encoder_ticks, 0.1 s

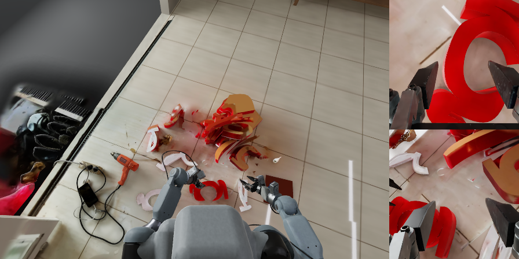R joints -109 42 42 110 45 -20 -25, 324 -286 240, 59 48 -65, 41 -87 -27, 58. L joints 64 -82 -8 -91 40 43 67, 330 -35 114, 5 -51 -86, -88 -42 20, 57. Camera 71 37 1482, 43 -1 -90, -1 -100 1
810,2532,2525,3298,2555,1826,1769,58,2781,1109,1959,1008,2502,2541,2806,57

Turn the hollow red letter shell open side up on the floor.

810,2532,2525,3298,2555,1826,1769,58,2747,1097,2023,1032,2590,2541,2825,58
